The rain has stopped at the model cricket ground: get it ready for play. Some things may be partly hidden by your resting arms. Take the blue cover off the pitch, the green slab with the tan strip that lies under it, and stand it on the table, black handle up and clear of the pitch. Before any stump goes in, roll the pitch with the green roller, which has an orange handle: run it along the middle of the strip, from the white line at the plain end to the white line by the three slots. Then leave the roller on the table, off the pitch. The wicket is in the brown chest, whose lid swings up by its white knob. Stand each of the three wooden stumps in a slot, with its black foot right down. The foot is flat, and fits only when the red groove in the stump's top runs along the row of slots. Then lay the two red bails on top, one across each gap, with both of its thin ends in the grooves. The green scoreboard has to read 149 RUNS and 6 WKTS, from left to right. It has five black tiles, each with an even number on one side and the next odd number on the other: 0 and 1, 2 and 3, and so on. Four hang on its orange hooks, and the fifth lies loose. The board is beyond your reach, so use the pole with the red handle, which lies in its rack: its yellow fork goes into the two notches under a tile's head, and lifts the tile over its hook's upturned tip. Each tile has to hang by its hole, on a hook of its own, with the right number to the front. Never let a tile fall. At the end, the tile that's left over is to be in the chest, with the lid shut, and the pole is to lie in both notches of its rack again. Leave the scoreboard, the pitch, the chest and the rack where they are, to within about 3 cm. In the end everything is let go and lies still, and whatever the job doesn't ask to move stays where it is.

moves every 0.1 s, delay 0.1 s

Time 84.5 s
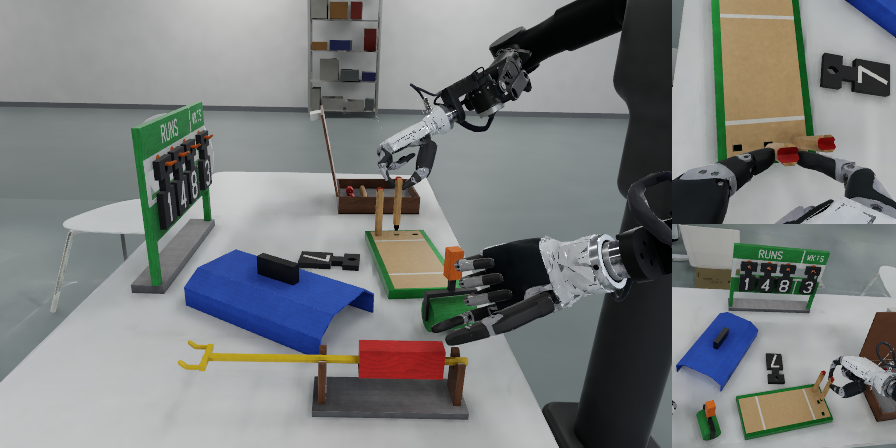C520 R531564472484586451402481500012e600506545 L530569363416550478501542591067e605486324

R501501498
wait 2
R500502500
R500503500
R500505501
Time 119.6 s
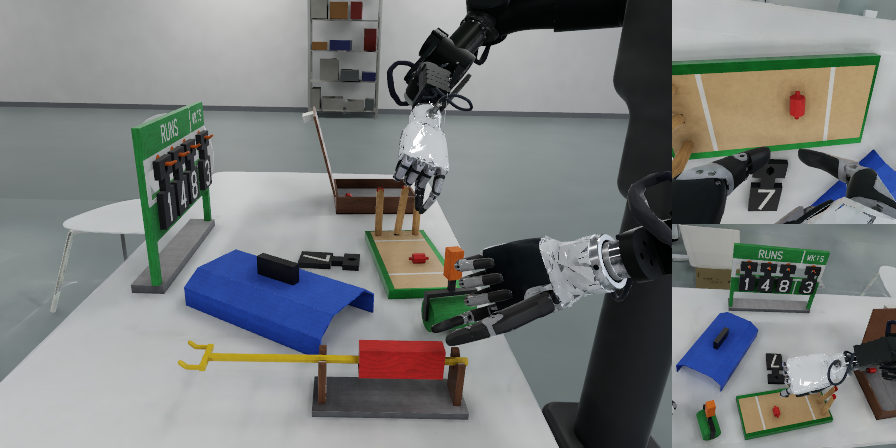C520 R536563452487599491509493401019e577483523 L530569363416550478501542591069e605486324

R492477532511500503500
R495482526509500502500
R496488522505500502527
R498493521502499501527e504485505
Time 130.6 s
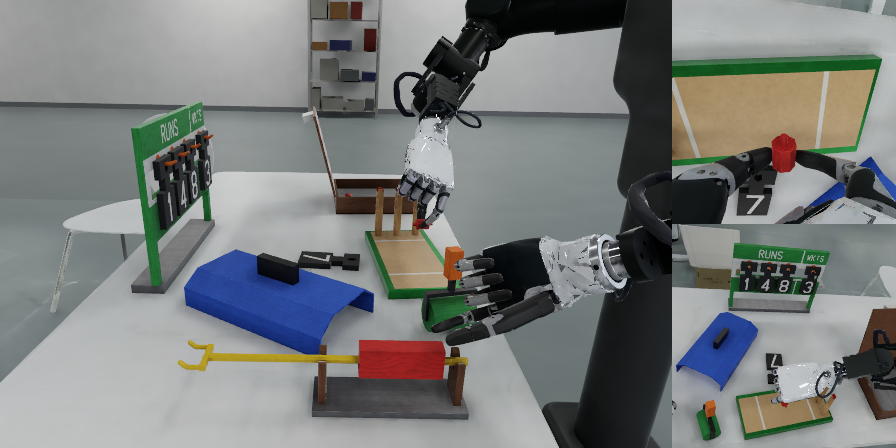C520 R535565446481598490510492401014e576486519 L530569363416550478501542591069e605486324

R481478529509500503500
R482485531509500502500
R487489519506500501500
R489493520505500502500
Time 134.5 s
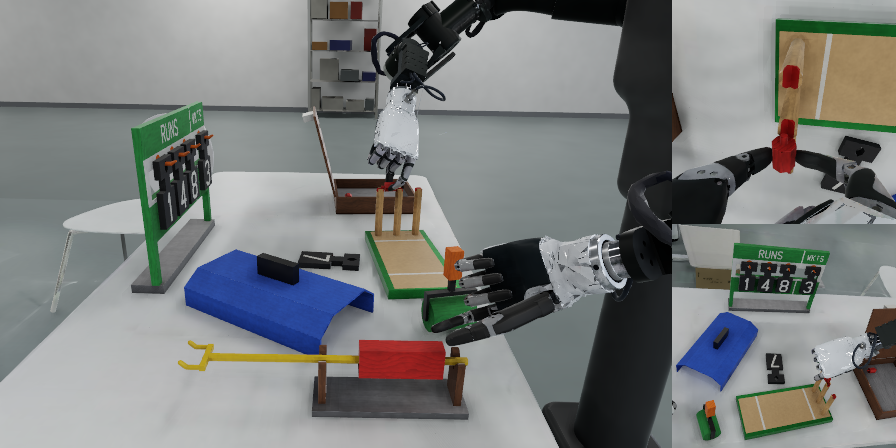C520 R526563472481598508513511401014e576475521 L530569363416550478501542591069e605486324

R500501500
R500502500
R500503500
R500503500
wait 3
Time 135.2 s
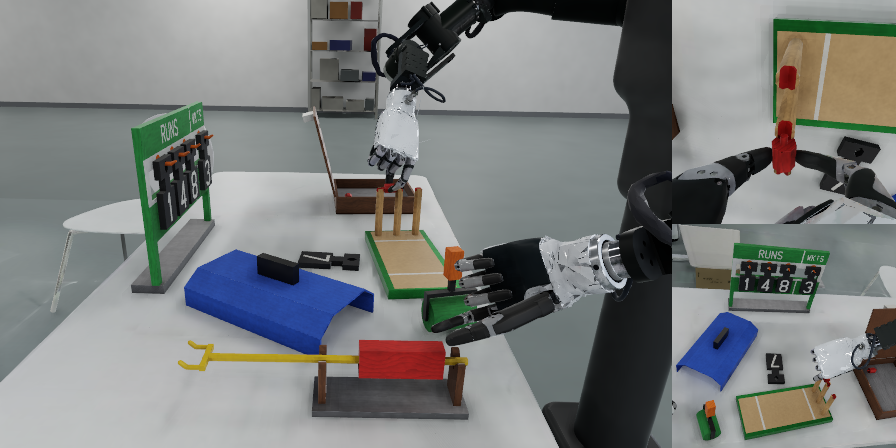C520 R526564472481598508513510401014e576475520 L530569363416550478501542591069e605486324

R500501501500500500518
R500500501500500500518
R500500501500500500508
hold
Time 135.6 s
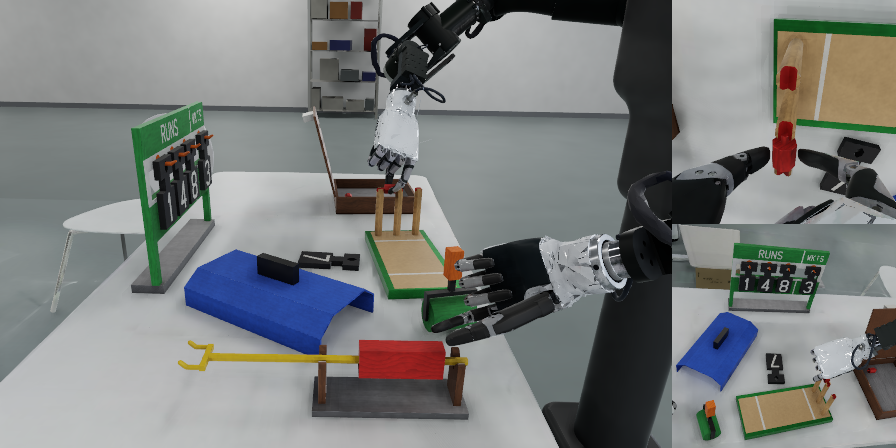C520 R526564472481598508513510401020e576474521 L530569363416550478501542591069e605486324

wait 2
R500488502500501500500
R499476503500502500500
R496481509498509501500
R495494516497516502500
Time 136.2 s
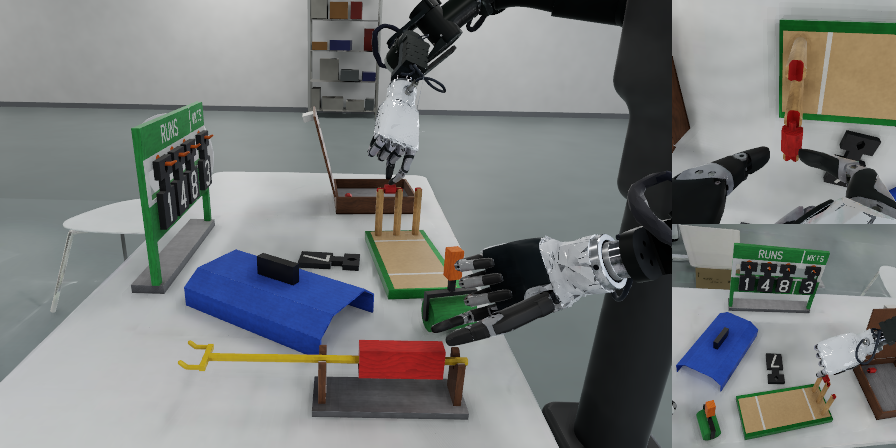C520 R525558474481598508507509401020e578471524 L530569363416550478501542591069e605486324

R496501521497518502500
R496501521497518502500
R497502521497518502500
R498503521496518502500
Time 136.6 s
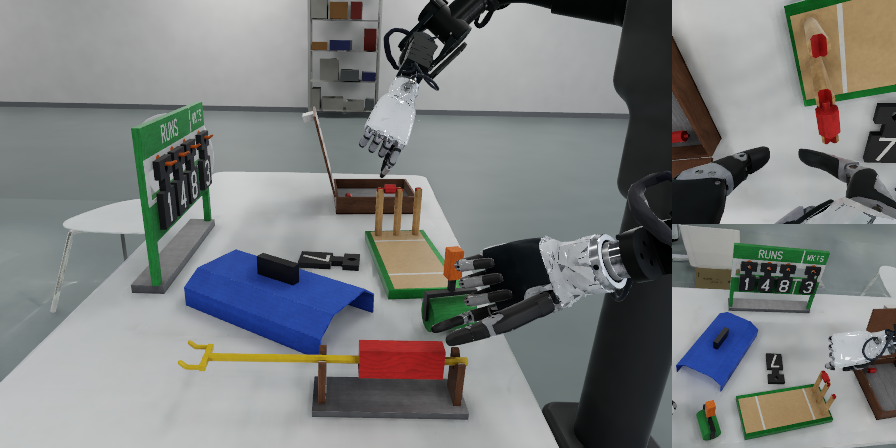C520 R523559482479597509480505402020e582469530 L530569363416550478501542591069e605486324

R498504521496518502500
R497504521497518502500
R497504520497518502500
R497505520496518501500
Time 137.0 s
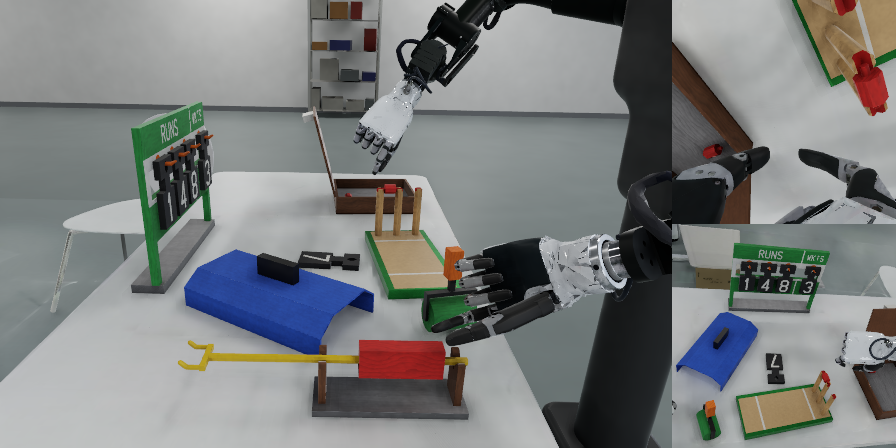C520 R521560491478597510455499411020e585470536 L530569363416550478501542591069e605486324

R498506521496517501500
R497505520497517502500
R496506519497518502516
R496507519496518502516
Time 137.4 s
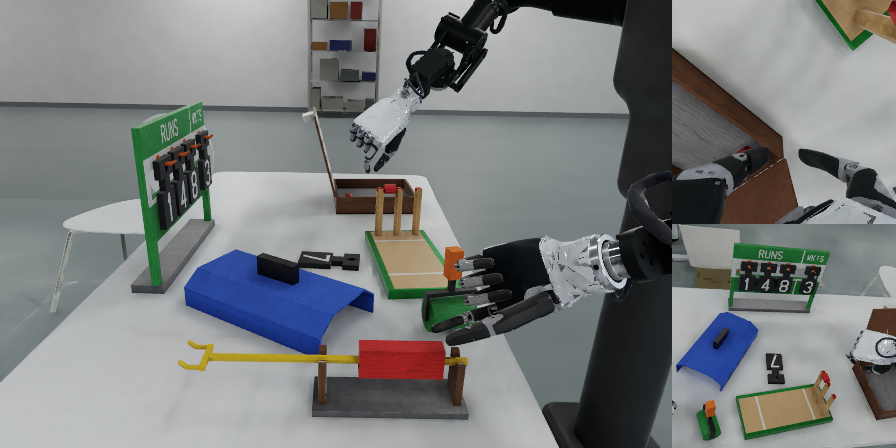C520 R519562500478597511433493426027e588472540 L530569363416550478501542591069e605486324

R496509519496518501509
R496510519496518501500
R495510519497517502500
R494511519497517502500
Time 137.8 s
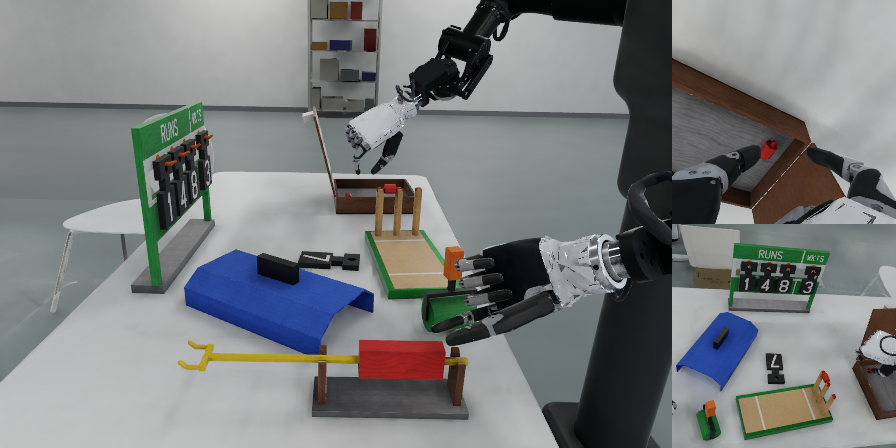C520 R517566508478597512416487447033e588476541 L530569363416550478501542591069e605486324

R493513518496517502500
R493514518496517502500
R494514516497516501500
R495512513498513501500
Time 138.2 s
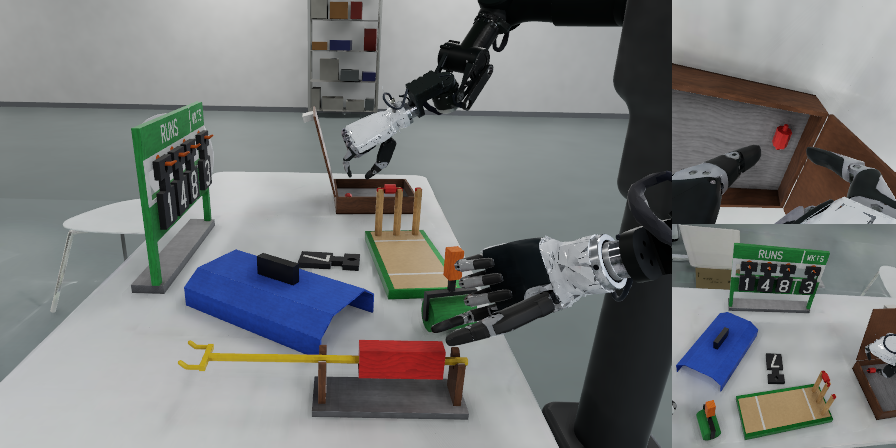C520 R514571516478597512406482471033e588481541 L530569363416550478501542591069e605486324

R496509509498510501500
R498506505498506501500
R498504504499505501500
R498505505499506500500
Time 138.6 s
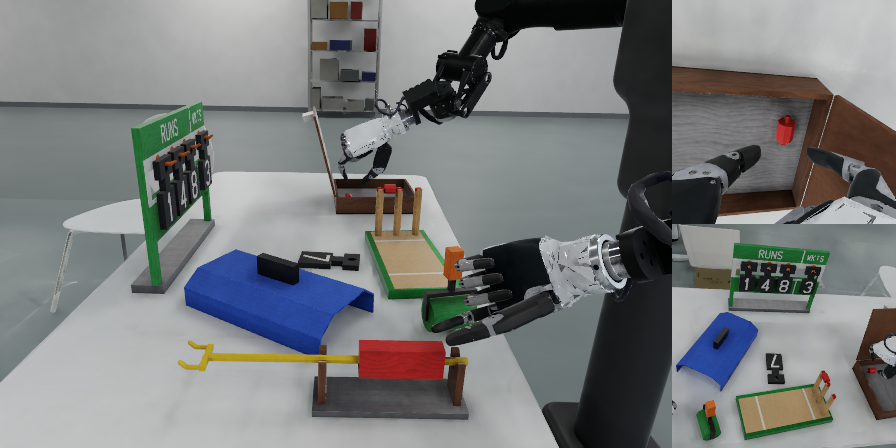C520 R512573520478597513404480483033e587485540 L530569363416550478501542591069e605486324

R497505504499505500500
R498504504499505501500
R498504504499505501500
R498504504499505500500
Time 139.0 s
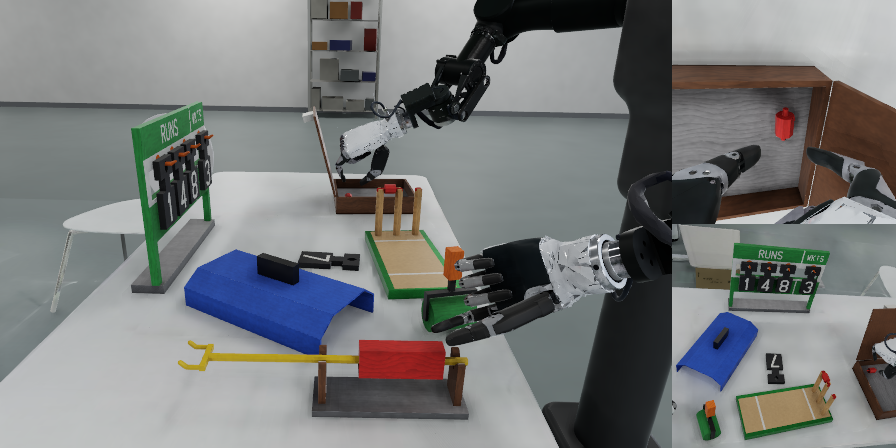C520 R511575522478597514403479490033e586487539 L530569363416550478501542591069e605486324

R498503503499504500500
R499502501
hold
hold
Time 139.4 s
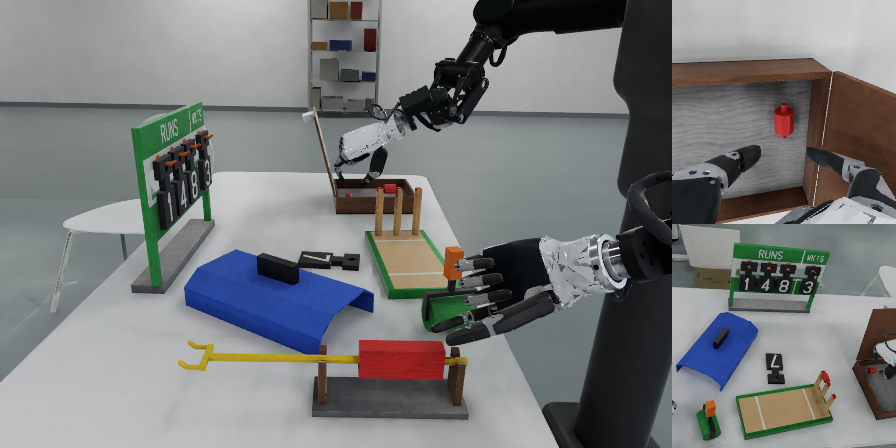C520 R511576523479597514402479494033e586489538 L530569363416550478501542591069e605486324

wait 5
R500506499500500500496
R500513499
R501517498
R501517498
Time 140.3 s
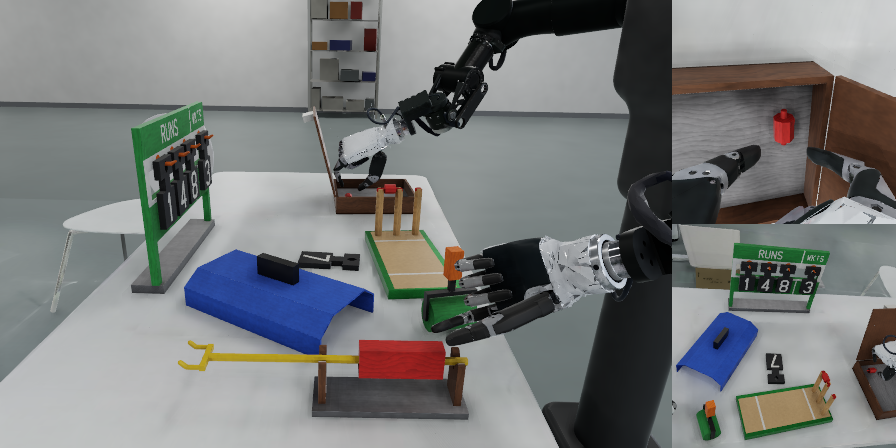C520 R511580523478597514402479494033e586491537 L530569363416550478501542591069e605486324

R501513499
R501509499
R501506499500499500495
R501505499500499500495
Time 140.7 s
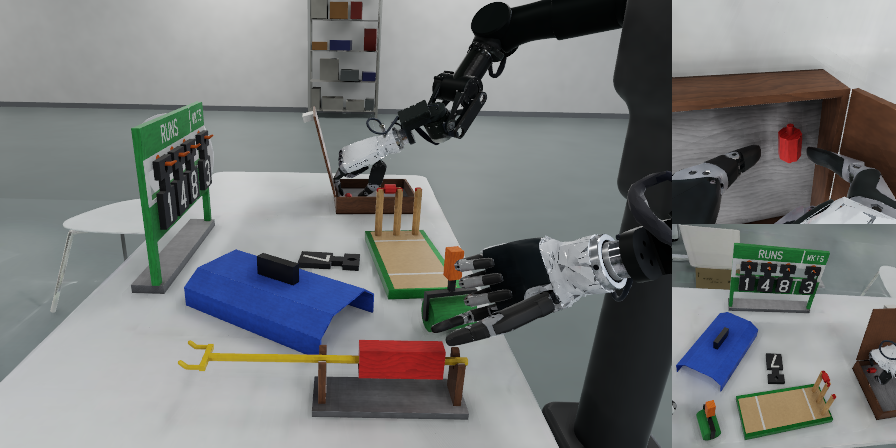C520 R511584523478597513402479494033e585494535 L530569363416550478501542591069e605486324

R501504500500500500492
R502505500500500499492
R502504499500500499492
R502503499500500499492
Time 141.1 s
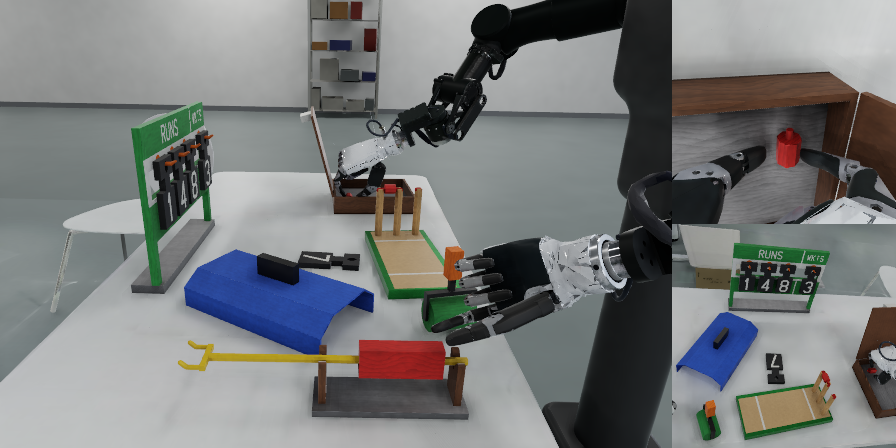C520 R510584523478597513402479494020e585495535 L530569363416550478501542591069e605486324

R502502499500499499493
R501501500500499500495
R501500500500500500495
R501500501500500500495
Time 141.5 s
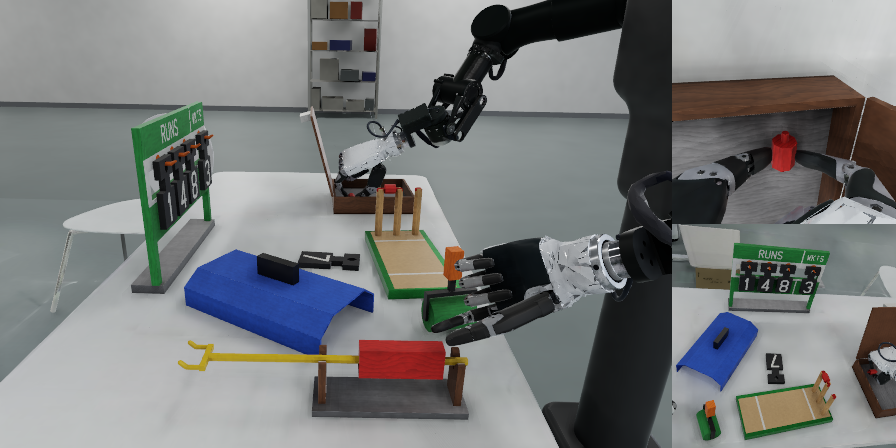C520 R511585523478597513402479494014e585495535 L530569363416550478501542591069e605486324

R500500501500500500495
R500497500500500500506
R500494500
R501483500
